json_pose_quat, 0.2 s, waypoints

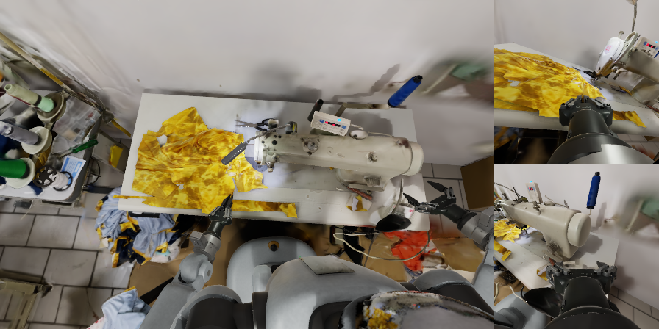R 297 -456 128, 74 31 -59, 38 -93 -1, 102. L 321 205 34, 85 -39 -37, -25 -90 37, 9. Camera 135 152 1009, 31 -2 -95, -6 -100 0
{"right": {"position": [0.297, -0.456, 0.128], "rotation": [0.090, -0.876, -0.169, -0.442], "gripper": 0.102}, "left": {"position": [0.321, 0.205, 0.034], "rotation": [0.229, 0.826, -0.007, 0.514], "gripper": 0.009}}

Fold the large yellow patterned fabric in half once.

{"left": {"position": [0.322, 0.203, 0.035], "rotation": [0.232, 0.825, -0.006, 0.515], "gripper": 0.000}}
